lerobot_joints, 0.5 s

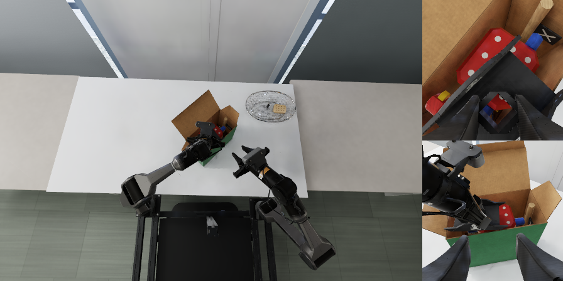R joints 36 48 -60 8 47 -7, 207 -127 371, 67 56 -49, 64 -77 -1, 43. L joints -58 98 -92 21 67 -56, 300 0 249, 50 -10 -86, -13 -99 4, 34. Camera 0 0 1108, 32 -2 -95, 3 -100 3
{"right_j1.pos": 35.6, "right_j2.pos": 47.6, "right_j3.pos": -59.7, "right_j4.pos": 8.3, "right_j5.pos": 46.5, "right_j6.pos": -7.1, "right_grip.pos": 43, "left_j1.pos": -57.6, "left_j2.pos": 97.9, "left_j3.pos": -92.4, "left_j4.pos": 21.3, "left_j5.pos": 67.0, "left_j6.pos": -55.9, "left_grip.pos": 34}

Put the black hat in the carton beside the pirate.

{"right_j1.pos": 35.6, "right_j2.pos": 47.6, "right_j3.pos": -59.7, "right_j4.pos": 8.3, "right_j5.pos": 46.5, "right_j6.pos": -7.1, "right_grip.pos": 44, "left_j1.pos": -54.6, "left_j2.pos": 101.9, "left_j3.pos": -100.4, "left_j4.pos": 21.7, "left_j5.pos": 66.3, "left_j6.pos": -53.1, "left_grip.pos": 27}
